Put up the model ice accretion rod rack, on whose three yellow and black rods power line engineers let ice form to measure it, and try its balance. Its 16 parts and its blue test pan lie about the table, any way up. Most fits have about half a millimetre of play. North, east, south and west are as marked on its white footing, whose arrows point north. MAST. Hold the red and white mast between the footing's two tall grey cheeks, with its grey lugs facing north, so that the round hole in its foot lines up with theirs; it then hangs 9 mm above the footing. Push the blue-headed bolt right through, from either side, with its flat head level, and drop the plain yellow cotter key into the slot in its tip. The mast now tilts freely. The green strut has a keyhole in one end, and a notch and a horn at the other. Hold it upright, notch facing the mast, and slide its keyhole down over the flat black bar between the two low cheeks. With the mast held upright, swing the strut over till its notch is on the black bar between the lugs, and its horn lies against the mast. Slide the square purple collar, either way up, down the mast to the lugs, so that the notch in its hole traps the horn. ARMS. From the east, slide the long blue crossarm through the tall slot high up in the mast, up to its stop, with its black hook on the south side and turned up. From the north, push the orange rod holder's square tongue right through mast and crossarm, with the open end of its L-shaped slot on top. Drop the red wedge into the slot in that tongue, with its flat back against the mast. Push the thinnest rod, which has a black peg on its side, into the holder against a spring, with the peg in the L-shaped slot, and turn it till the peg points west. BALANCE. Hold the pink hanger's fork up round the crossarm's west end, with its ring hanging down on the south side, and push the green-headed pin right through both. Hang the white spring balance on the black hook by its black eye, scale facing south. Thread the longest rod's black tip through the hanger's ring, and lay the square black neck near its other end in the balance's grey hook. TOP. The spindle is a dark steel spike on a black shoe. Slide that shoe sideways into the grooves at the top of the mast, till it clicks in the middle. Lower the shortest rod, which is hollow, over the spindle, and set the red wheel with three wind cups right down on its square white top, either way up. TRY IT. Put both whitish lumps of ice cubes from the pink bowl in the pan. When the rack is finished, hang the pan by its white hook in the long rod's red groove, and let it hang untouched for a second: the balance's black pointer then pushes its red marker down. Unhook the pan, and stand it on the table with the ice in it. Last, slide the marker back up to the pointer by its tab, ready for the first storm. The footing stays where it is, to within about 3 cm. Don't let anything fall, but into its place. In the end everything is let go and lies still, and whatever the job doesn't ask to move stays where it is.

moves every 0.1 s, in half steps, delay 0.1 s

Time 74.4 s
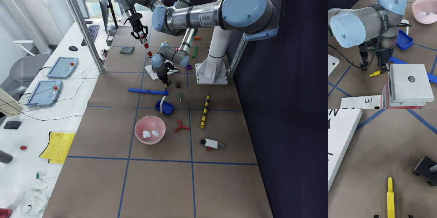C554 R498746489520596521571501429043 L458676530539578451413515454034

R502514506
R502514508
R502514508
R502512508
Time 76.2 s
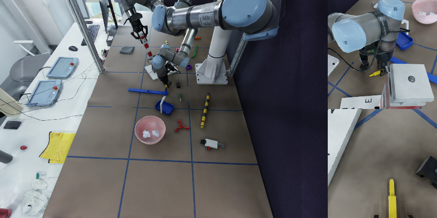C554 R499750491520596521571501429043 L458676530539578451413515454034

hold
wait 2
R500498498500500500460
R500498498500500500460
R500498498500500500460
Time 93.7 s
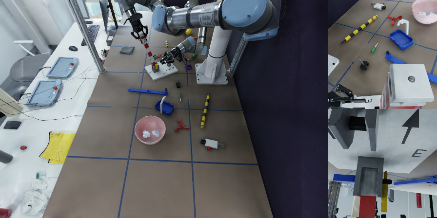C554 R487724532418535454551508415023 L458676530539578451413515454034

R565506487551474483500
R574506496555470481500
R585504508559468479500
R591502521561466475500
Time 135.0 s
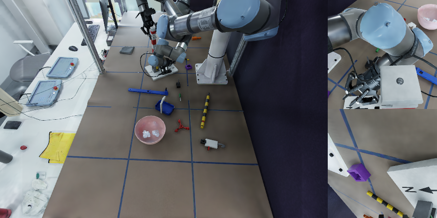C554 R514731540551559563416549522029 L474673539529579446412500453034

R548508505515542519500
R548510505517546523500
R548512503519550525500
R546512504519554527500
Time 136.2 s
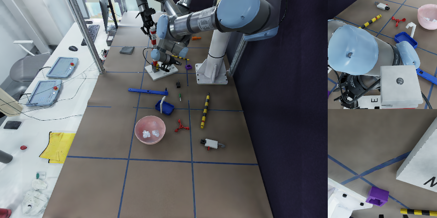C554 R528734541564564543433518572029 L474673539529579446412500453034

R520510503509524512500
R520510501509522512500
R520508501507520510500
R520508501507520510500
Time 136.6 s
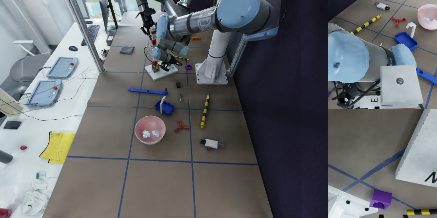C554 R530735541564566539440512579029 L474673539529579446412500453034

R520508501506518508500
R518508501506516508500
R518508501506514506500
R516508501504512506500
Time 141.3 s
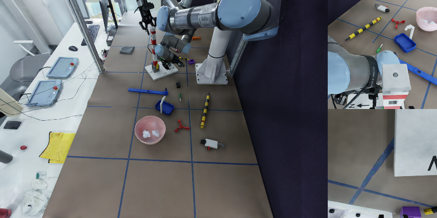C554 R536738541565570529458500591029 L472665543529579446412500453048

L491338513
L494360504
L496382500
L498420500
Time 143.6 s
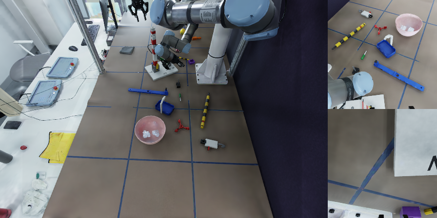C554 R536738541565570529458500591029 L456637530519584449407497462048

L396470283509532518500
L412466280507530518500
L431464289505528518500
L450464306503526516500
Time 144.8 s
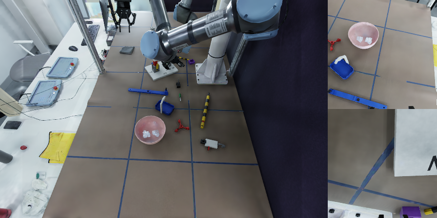C554 R536738541565570529458500591029 L437629481494587452402485485048

L500504498
hold
hold
hold
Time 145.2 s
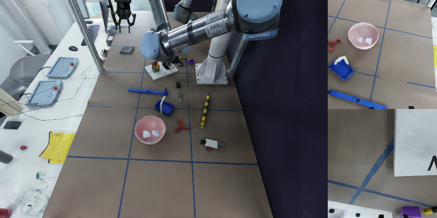C554 R536738541565570529458500591029 L437629481494587452402485485048

hold
L498508502500502500500
L492528502500510498500
L484560501498522498500
L478600501498536494500
L472642501496550494500
L470682502494564492500
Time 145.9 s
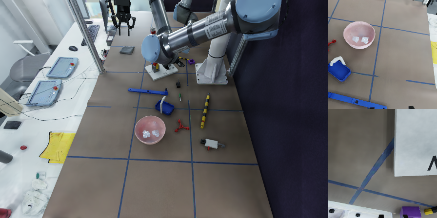C554 R536738541565570529458500591029 L435635481491587452401486493048

L474716503493578490500
L484744503491588490500
L500764504491598490500
L508706502492576492500
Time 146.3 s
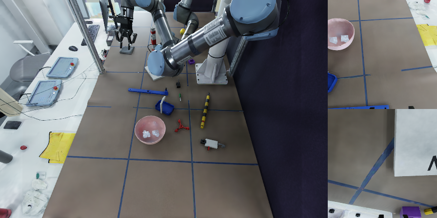C554 R536738541565570529458500591029 L431659481480586453403490522048

L524712503492582494500
L544716500492586494500
L566732499490596497500
L590738495490604497500
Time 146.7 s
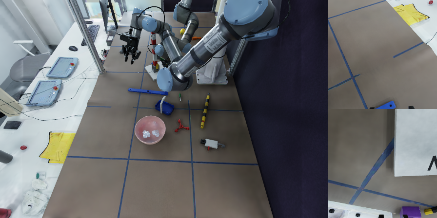C554 R536738541565570529458500591029 L433686481467585460417494555048

L614730490488608499500
L631710485490608501500
L645684480490604505500
L655654474492600506500
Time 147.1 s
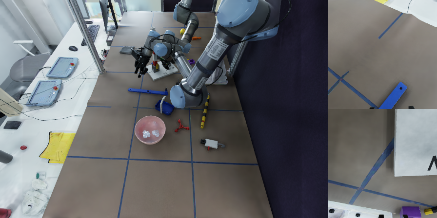C554 R536738541565570529458500591029 L445715479453584473448498585048

L657624470492592508500
L654596466495584510500
L644568466495576510500
L630546467497566510500
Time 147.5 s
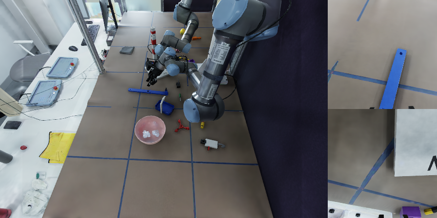C554 R536738541565570529458500591029 L463732476444582491485500599048

L613528470497554510500
L591516475498544508500
L567508480498530506500
L543502488500520504500
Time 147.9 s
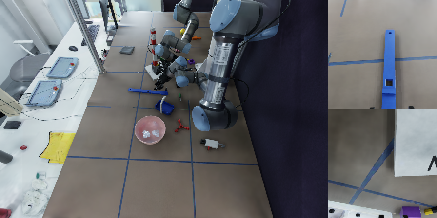C554 R536738541565570529458500591029 L477737472440580504509502600048

L526500495500512502500
L514498499500506502500
L506498502
L504498502
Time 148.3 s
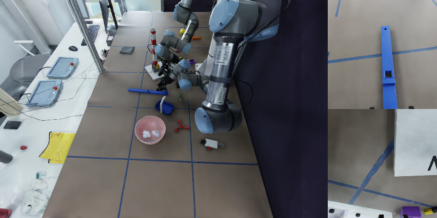C554 R536738541565570529458500591029 L481737470439579508515502599048

L502498504
L502498504
hold
hold
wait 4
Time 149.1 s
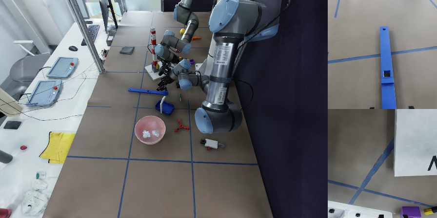C554 R536738541565570529458500591029 L481737471439579508515502599048

hold
R509496510
R515492517500500502500
R519490521
R523488527500500504500
R528488531
R528490535498500504500
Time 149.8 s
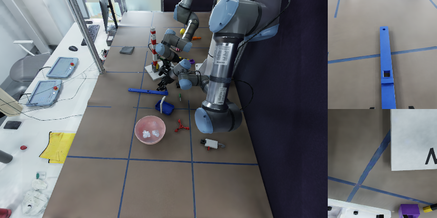C554 R538737543564571529459500591029 L481737471439579508515502599048

R530490536
R530490538498502504500
R530490536
R526492531
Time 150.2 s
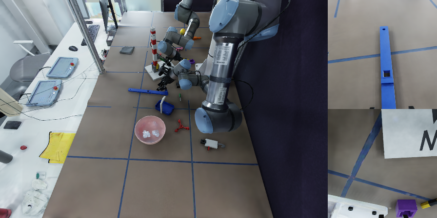C554 R541735548563572529459500591029 L481737471439579508515502599048

R522494531498502504500
R518498529
R516502529498500504500
R512502529498500504500
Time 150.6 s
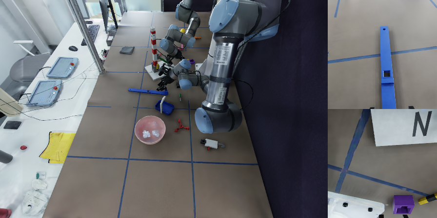C554 R543735551562573528460500592029 L481737471439579508515502599048

R511504527
R509504526498500504500
R509504522
R507504520
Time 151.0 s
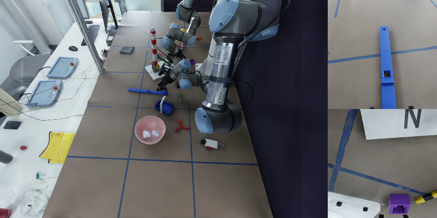C554 R545735555561574527460500592029 L481737471439579508515502599048

R507502518500502504500
R507502516
R507502516
R505502514
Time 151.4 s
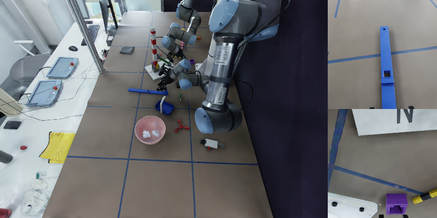C554 R545736557560575527460499592029 L481737471439579508515502599048

R503502512
R503502510
R500502508498500502500
R500504508
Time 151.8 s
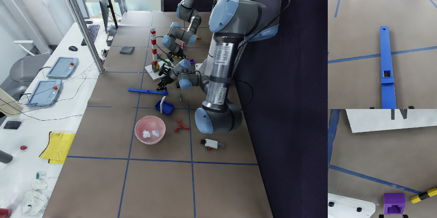C554 R546736558560575527461499592029 L481737471439579508515502599048

R498504508
R498504508
R498502508
R496502508
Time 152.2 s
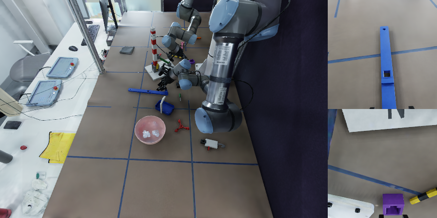C554 R546736559560576526461500592029 L481737471439579508515502599048

R496502508
R496502508
R496502508
R496502508
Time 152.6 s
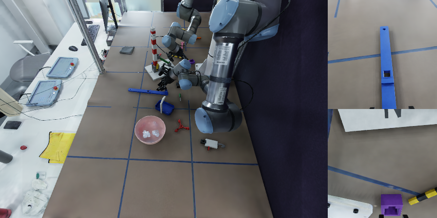C554 R546737560560576526461499592029 L481737471439579508515502599048

R496502506
R496500504
R496500504
hold
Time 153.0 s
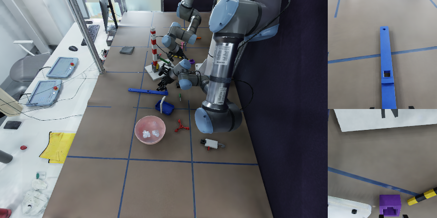C554 R545737561560576526461499592029 L481737471439579508515502599048

hold
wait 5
R508510502500500502525
R514518505500500502525
R522526507500500502525
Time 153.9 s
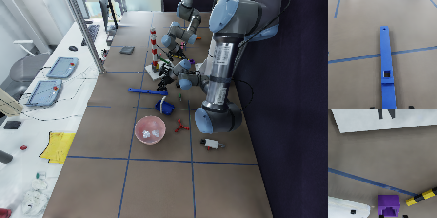C554 R545737561559576526461499592029 L481737471439579508515502599048

R528532509500500500524
R530534508500500500510
R528532509
R526530509
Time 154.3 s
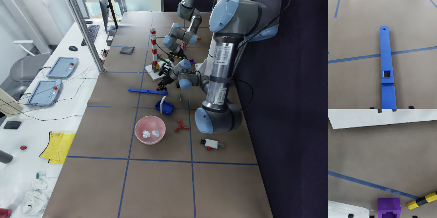C554 R547740562559577526461499592054 L481737471439579508515502599048

R524528507
R522526507
R520524507
R520524507
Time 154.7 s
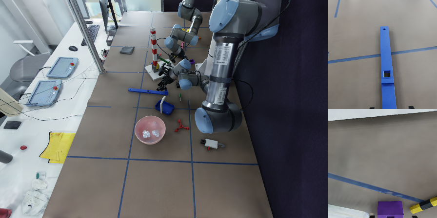C554 R550744563559577525461500592054 L481737471439579508515502599048

R518522507
R516520505
R516518505
R514516503
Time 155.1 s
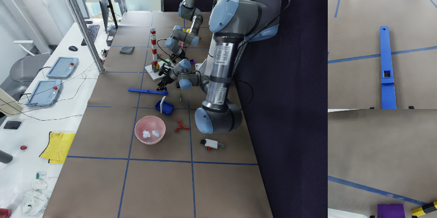C554 R552746564559577525461500592054 L481737471439579508515502599048

R514514503
R512514503
R510512503
R510512503
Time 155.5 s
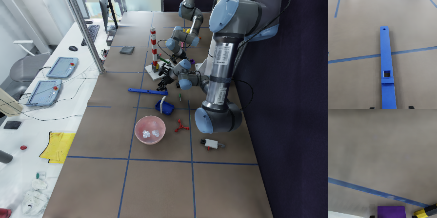C554 R553747564559577525461500592054 L481737471439579508515502599048

R510510503
R510510503
R510510503
R510510501
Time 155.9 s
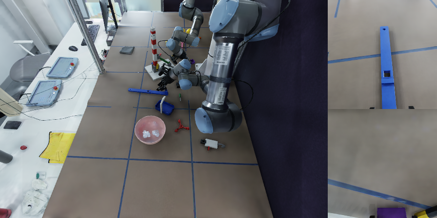C554 R553748565559577525461500592054 L481737471439579508515502599048

R510510501
R508510502
R508508502
R508508504
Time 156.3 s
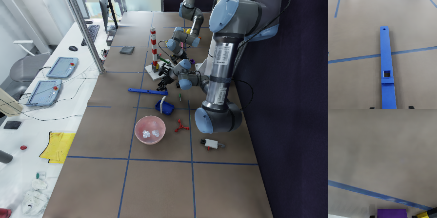C554 R554749565559577525461500592054 L481737471439579508515502599048

R508508504
R510510503
R508508502
R508508502
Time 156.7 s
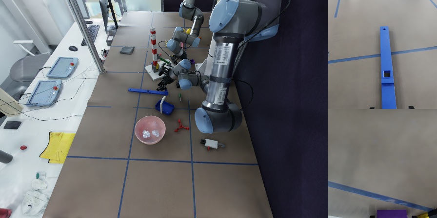C554 R555750565559577525461499592054 L481737471439579508515502599048

R506506502
R506504500
R504504500
R504504500
R504502500
hold
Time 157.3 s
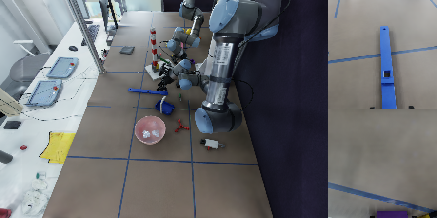C554 R555750565559577526461499592054 L481737471439579508515502599048

hold
hold
hold
hold
R500500500500498500460
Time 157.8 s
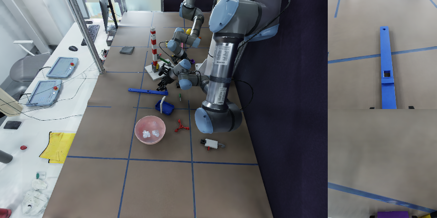C554 R556751565559577526461499592054 L481737471439579508515502599048

R500500500500498500460
R500500500498498500460
hold
R500500500500500500460
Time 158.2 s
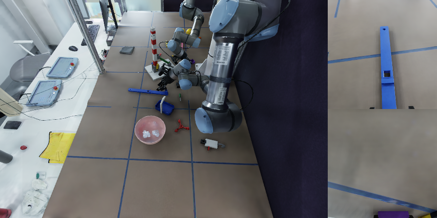C554 R556751565559577526460499592043 L481737471439579508515502599048

R500500500500500500460
R500500500500500500460
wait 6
R500494500
R500488500
R500472502
R500456502
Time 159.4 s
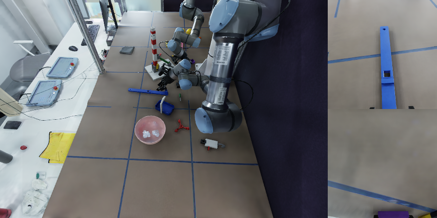C554 R556750565559577526460500592043 L481737471439579508515502599048

R498446502
R496438502
R496444500
R496452500
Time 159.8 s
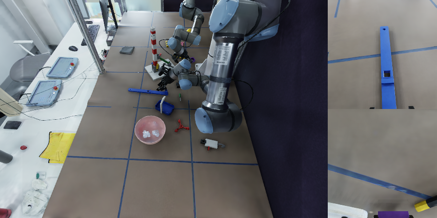C554 R556745566559577526460499592043 L481737471439579508515502599048

R498464498
R498476498
R498486498
R496492498
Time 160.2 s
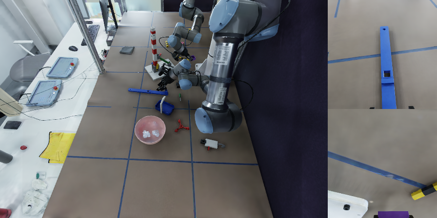C554 R556740566559576526460499592043 L481737471439579508515502599048

R496494498
R496496498
hold
hold
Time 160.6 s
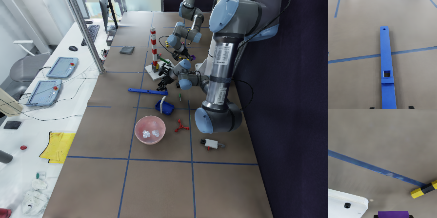C554 R556739566559577526460499592043 L481737471439579508515502599048

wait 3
R496490498500504504490
R490480499502508506490
R472448497505520512490
R458422498505532518490
R442394499507542524490
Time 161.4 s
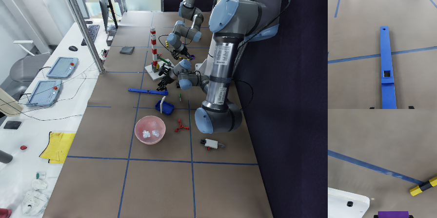C554 R554736565558578524463498593043 L481737471439579508515502599048

R432372500509550528490
R424360500510556530490
R420352500512558531490
R418348498512560533490
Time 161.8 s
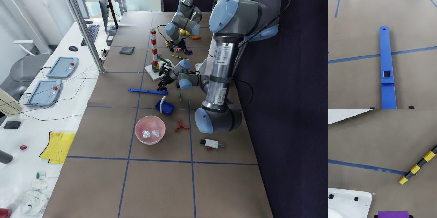C554 R546722564553583516482492598043 L481737471439579508515502599048

R416344496512560533490
R416344496510560534490
R416346496510562534490
R420354496508562532490
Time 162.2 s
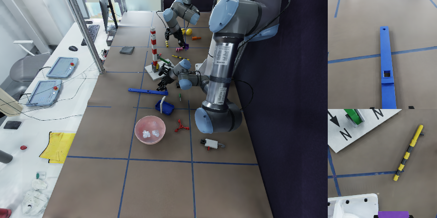C554 R536704564544589508508487599043 L481737471439579508515502599048

R424362494508564530490
R427376492505564528490
R433386489503566524490
R435396489501566524490
